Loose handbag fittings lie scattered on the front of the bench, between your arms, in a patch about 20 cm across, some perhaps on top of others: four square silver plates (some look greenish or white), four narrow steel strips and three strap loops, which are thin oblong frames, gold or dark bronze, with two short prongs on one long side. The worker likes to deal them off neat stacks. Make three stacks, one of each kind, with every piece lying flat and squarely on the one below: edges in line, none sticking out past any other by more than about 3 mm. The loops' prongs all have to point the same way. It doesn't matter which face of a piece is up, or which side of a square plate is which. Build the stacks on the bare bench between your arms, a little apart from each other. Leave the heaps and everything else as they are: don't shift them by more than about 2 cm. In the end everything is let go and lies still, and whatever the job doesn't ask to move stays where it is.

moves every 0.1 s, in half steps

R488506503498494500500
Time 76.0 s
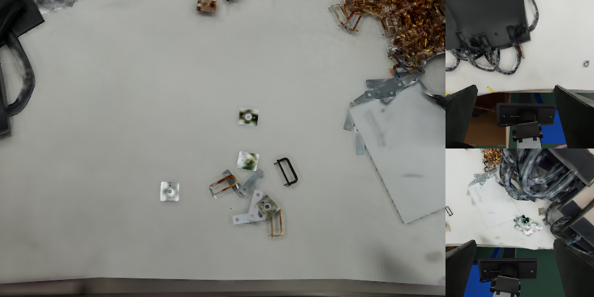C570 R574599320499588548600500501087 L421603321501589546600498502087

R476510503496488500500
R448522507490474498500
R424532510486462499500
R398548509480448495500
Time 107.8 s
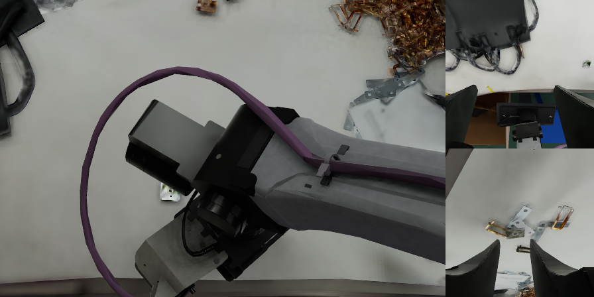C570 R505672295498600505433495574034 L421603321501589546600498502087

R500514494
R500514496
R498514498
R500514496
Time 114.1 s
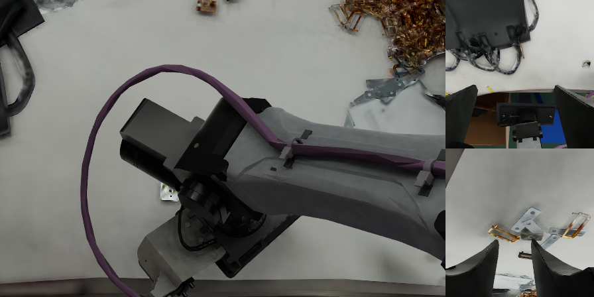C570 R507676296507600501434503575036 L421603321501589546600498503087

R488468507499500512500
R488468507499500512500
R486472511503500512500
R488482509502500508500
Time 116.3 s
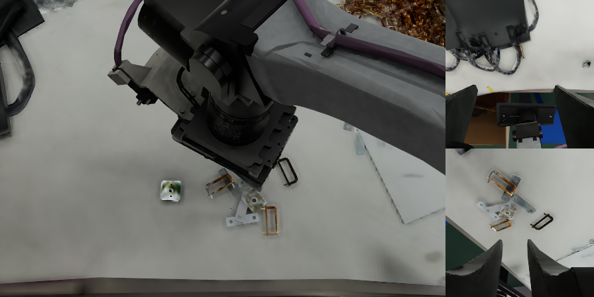C570 R504664304491599495553509584028 L421603321501589546600498503087

R491532478474580497500
R493540478478550497500
R497548478482530495500
R495552486488516497500
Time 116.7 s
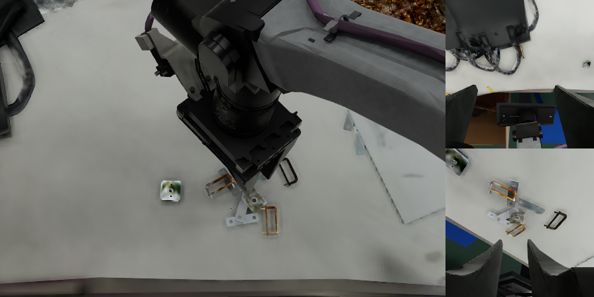C570 R503665303487599491572516568028 L421603321501589546600498503087

R496554490492510496500
R502548490494506494500
R507540486492504492500
R511536483492504492500
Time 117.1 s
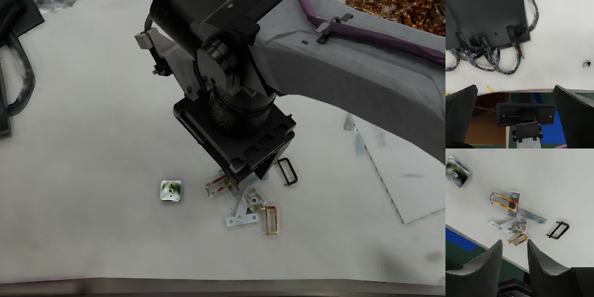C570 R501667304485599491573517567028 L421603321501589546600498503087

R511536483492504492500
R511534483492504492500
R511534485492502492500
R509526488494502494500
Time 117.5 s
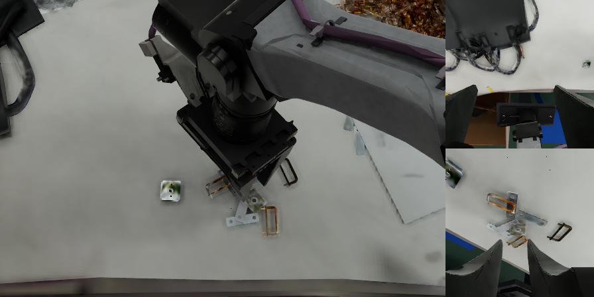C570 R502670302488599489574517565028 L421603321501589546600498503087

R504516492
R500506496
hold
hold
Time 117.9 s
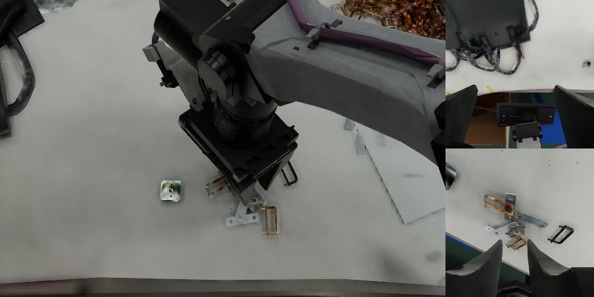C570 R503672302488599488575517565028 L421603321501589546600498503087

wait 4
R500504496498498498500
R500508492498496498500
R500510494
R500510496
R496508498
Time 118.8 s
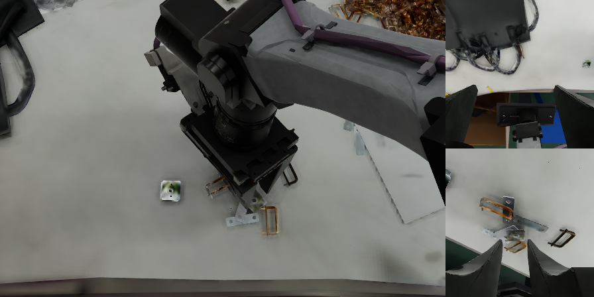C570 R503673301489599487575517564028 L421603321501589546600498503087

R496506500
R496502500
R496500500
R494498500
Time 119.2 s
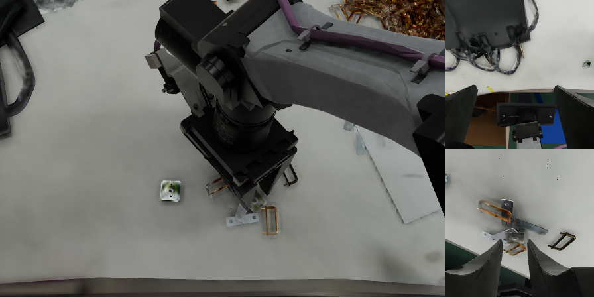C570 R503674301489599487575517564028 L421603321501589546600498503087

R494498500
R496498500
R496498500
R496498500
R496498500
R496498502
R498498502
R498498502
R498498502
R498498502
R498498502
R498498502
R498498502
R498498502
hold
hold
hold
R498498502
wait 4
R502502502
R506506504
R506508504
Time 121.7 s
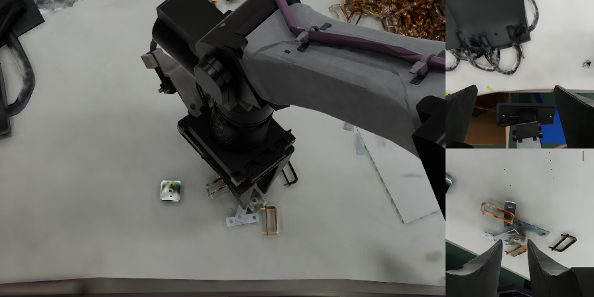C570 R502674302489599488574517566028 L421603321501589546600498503087

R506510502
R508510500500502498500
R508512500
R510512498
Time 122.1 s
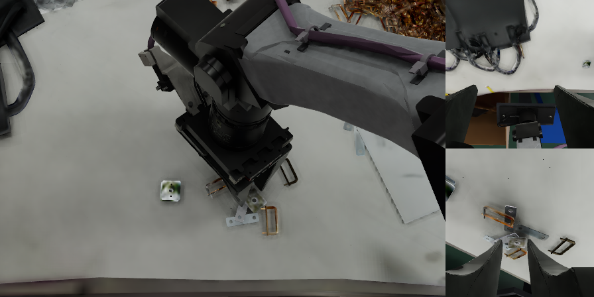C570 R501675303487599489573517566028 L421603321501589546600498503087

R512512497
R512512497
R512512495
R512510497
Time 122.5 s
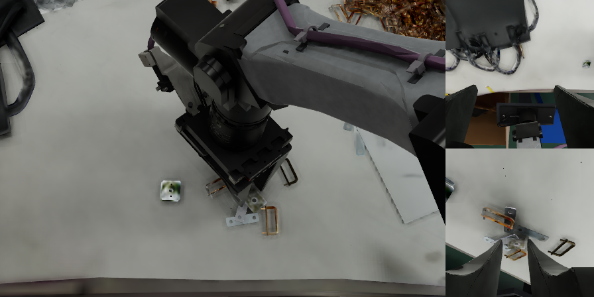C570 R502675303488599489573517566028 L421603321501589546600498503087

R512510497
R512510495
R510508496
R510506496
R508504496
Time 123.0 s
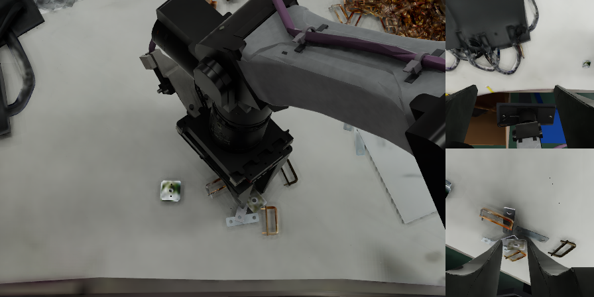C570 R502676302488599488573517566028 L421603321501589546600498503087

R506504498
R504502498
R504502498
R504502498500502500473
R504502498500502500473
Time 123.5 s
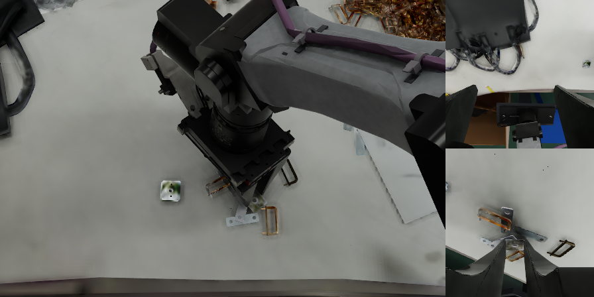C570 R502676302489599488574516566020 L421603321501589546600498503087

R502502496498500500481
R502502496498500500481
R502500496498500500481
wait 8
R494490504500500504490
R488480511502500506490
R486464511504500506490
R485446513504500508490
R473436513504508508490
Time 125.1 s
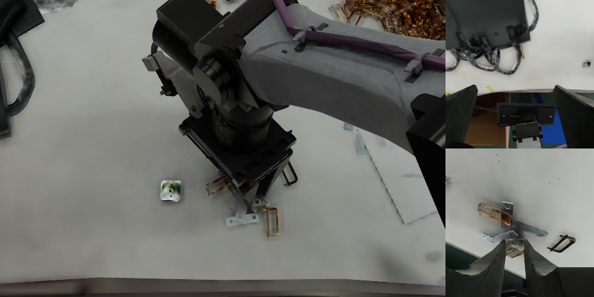C570 R503675301490599487574516566020 L421603321501589546600498503087

R459430516504516508490
R441438515502534506490
R427450514500552502490
R410466510500566496490
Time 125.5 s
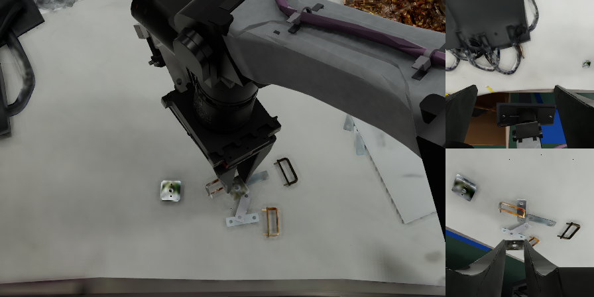C570 R496667304489599489584516552020 L421603321501589546600498503087

R404480509500576490490
R408486512505580488490
R415484516509580486490
R441488515511568483490
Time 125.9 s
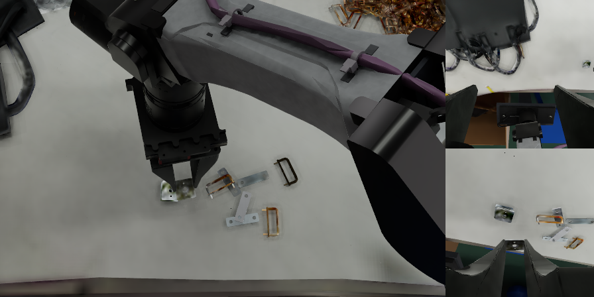C570 R484667304494599491598508520020 L421603321501589546600498503087

R463498514511554483490
R486508509509536486490
R498516508507522488490
R493514512510512496490
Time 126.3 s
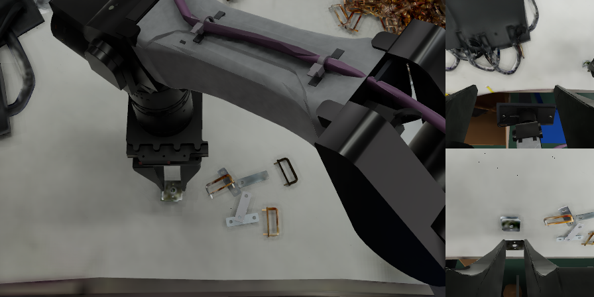C570 R482670304501600494600499502020 L421603321501589546600498503087

R485512515510504502490
R486508511508502502490
R494504502
R498502498
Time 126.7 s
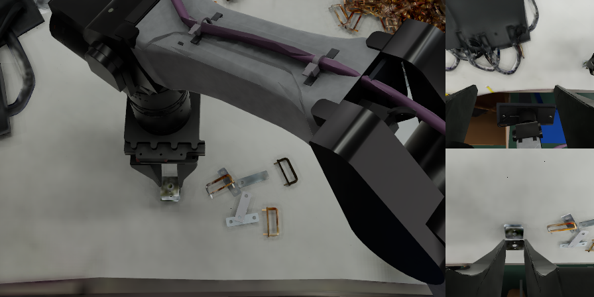C570 R481671305500600497600500501020 L421603321501589546600498503087

R496502498
R494500500
R494500500
R496500500
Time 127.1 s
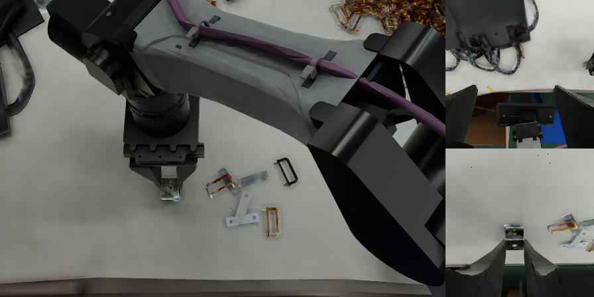C570 R481672305501600497600499501020 L421603321501589546600498503087

R496498502
hold
hold
hold
R498498502
R498498502
R498498502
R498498502
R498498502
R498498502
R498498502
R498498502
R498498502
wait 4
R502502502
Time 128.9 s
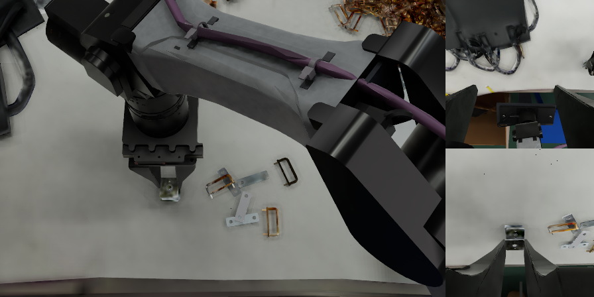C570 R481672305501600498600499501020 L421603321501589546600498503087

R506506504
R508510502
R510514500
R510516498
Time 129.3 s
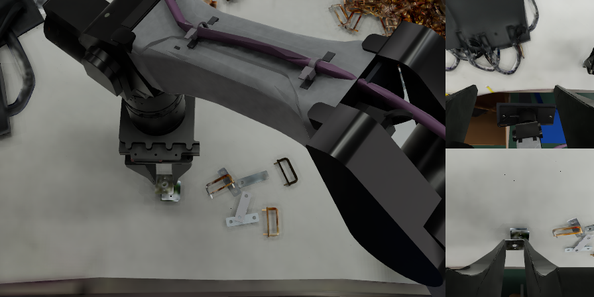C570 R479672306499600500600501501020 L421603321501589546600498503087

R510516496
R512516495
R512512497
R512508497
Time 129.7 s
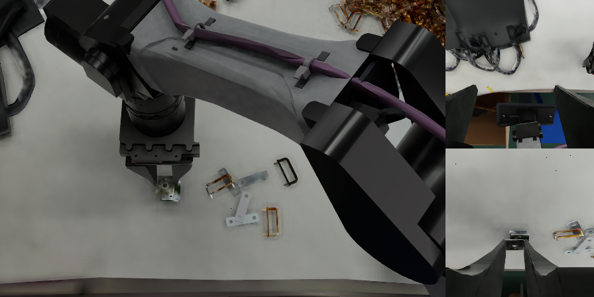C570 R480673306500600499600500501020 L421603321501589546600498503087

R510508498
R510508498
R510506496
R508506496
R508506496
R506506496
R506504496
R504502498
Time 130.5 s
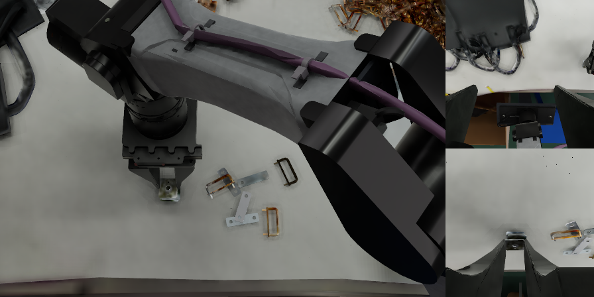C570 R480674306501600498600499501020 L421603321501589546600498503087

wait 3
R502500500
R502502500
hold
hold
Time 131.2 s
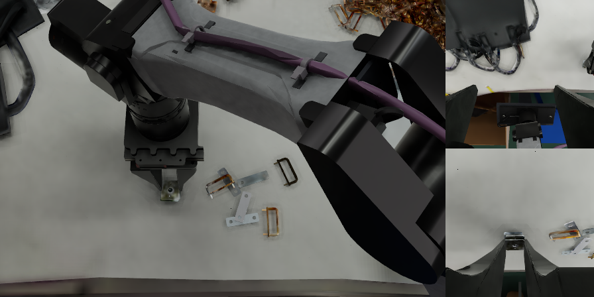C570 R481674305501600498600499501020 L421603321501589546600498503087

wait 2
R500498500500500502516
R500498500500500500516
R500496500500500500514
R498496502
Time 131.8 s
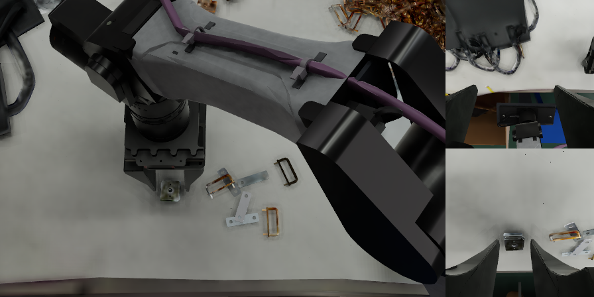C570 R481675305501600498600499501035 L421603321501589546600498503087

R496488504500500502500
R494480506502500504500
R490466508502500506500
R485452511504500508500
R492436504504486510500
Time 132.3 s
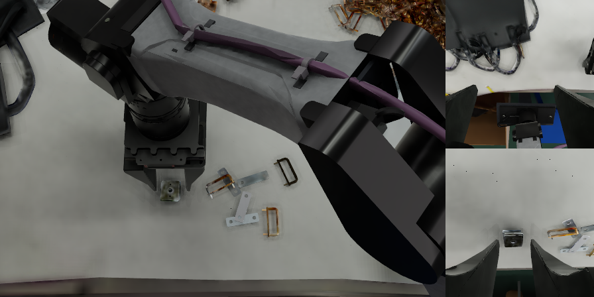C570 R481674305502600497600498502035 L421603321501589546600498503087

R500428496504472510500
R525428485504440508513
R539426478506416510513
R559442469504386508507
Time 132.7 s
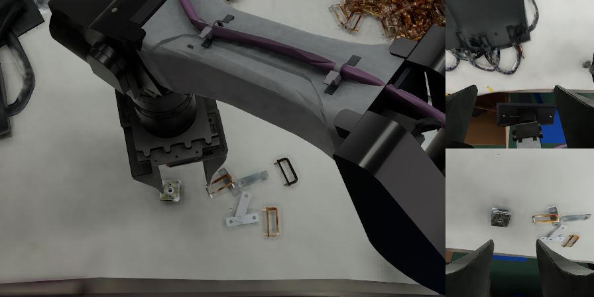C570 R486666303501600498596499529048 L421603321501589546600498503087

R574464462502366504500
R578480460502354502500
R574484460504346504500
R562482467504354508500
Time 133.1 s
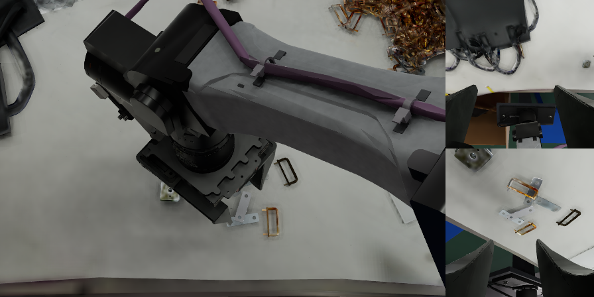C570 R501665296504600497556500583048 L421603321501589546600498503087

R553480473506362508500
R537492482504390508500
R527502487504414504500
R514518491500446502500
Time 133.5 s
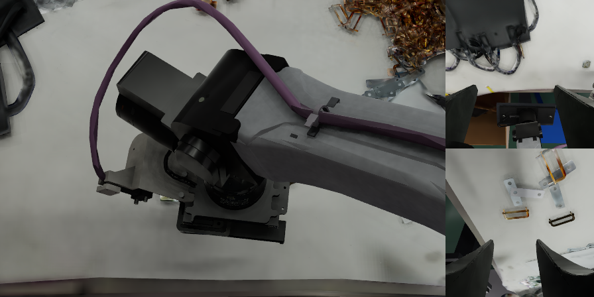C570 R508667293503600498507501600048 L421603321501589546600498503087

R506526494500468500500
R492528498500482504500
R486530501502490504500
R490522496500494500500
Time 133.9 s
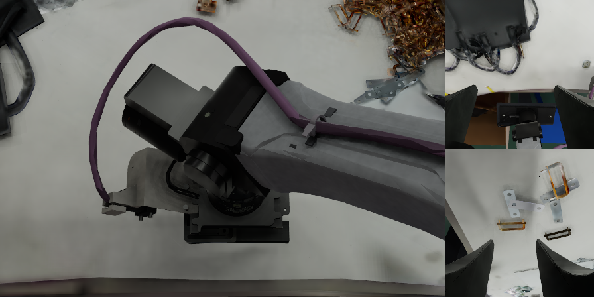C570 R507671295500600500498500600048 L421603321501589546600498503087

R498514492
R498506492
R498504492
R496504492
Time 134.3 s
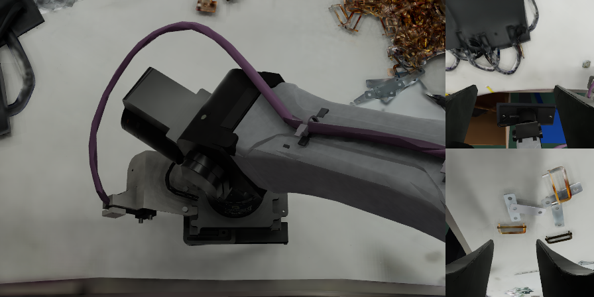C570 R507672294501600500498500600048 L421603321501589546600498503087

R498504492
R500502496
hold
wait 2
R504506496
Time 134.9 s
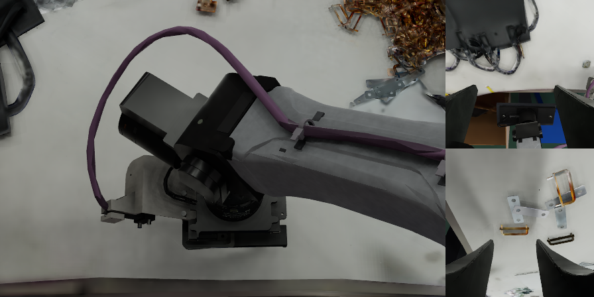C570 R507672294502600499497501600048 L421603321501589546600498503087

R506512494498500498500
R504516494
R500518498
R498516500
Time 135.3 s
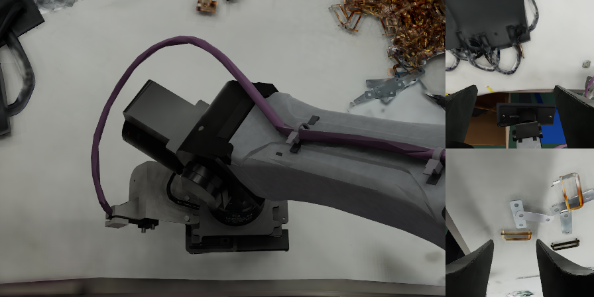C570 R508675293503600499496501600048 L421603321501589546600498503087

R498512500
R494508502502500502500
R494508504
R496506502
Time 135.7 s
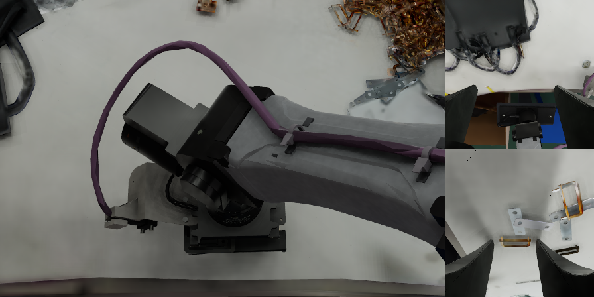C570 R507676293502600499496501600048 L421603321501589546600498503087

hold
hold
hold
R500502500500500500460
R500502500500500500460
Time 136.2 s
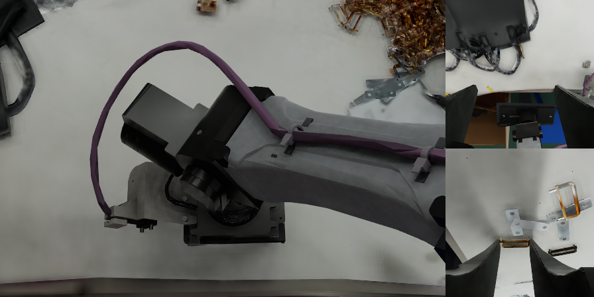C570 R507676294502600500496500600033 L421603321501589546600498503087

R500502498498500500469
R500502496498500500469
R500502496498500500469
R494490500500500504490
R488480505502500506490
R486462507502500508490
R482444507502500508490
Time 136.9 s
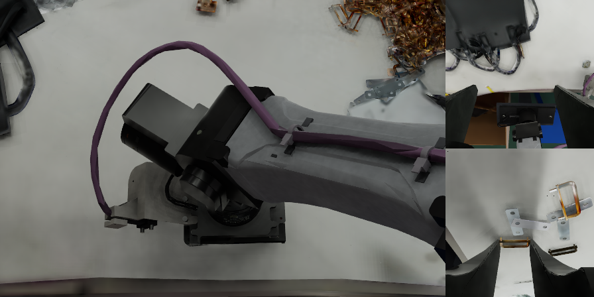C570 R507676294502600500496500600033 L421603321501589546600498503087

R471432525504488510490
R458426548507474514490
R442436575507448512490
R434452593504424508490
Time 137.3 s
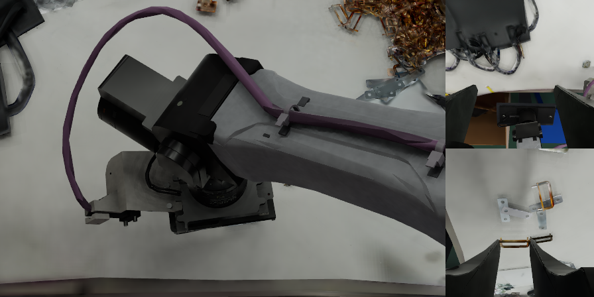C570 R503668297501600501484499599033 L421603321501589546600498503087

R429474608504410504490
R433484613504402502490
R450492591500414500490
R469498570498428498490
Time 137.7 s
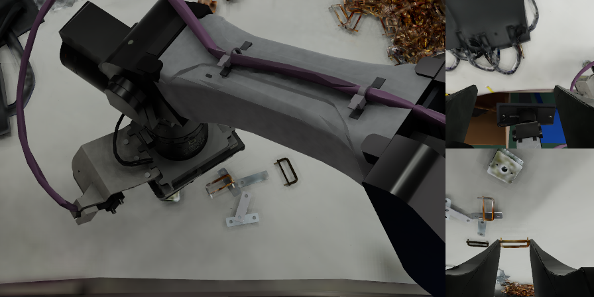C570 R492668312501600501443500582033 L421603321501589546600498503087

R490512539496454498490
R501520520496474498490
R497518518500488502490
R491518520502496506490
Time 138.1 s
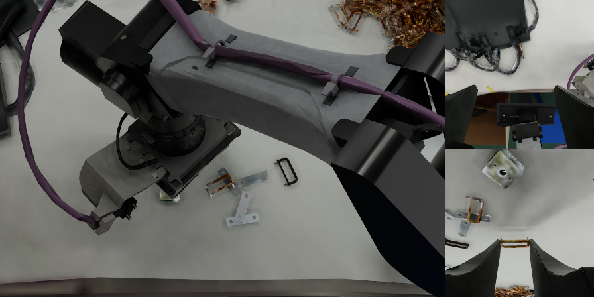C570 R490672316503600500428502569033 L421603321501589546600498503087

R497512516
R504506510
R508500508
R506498508
R508498508
R508498508
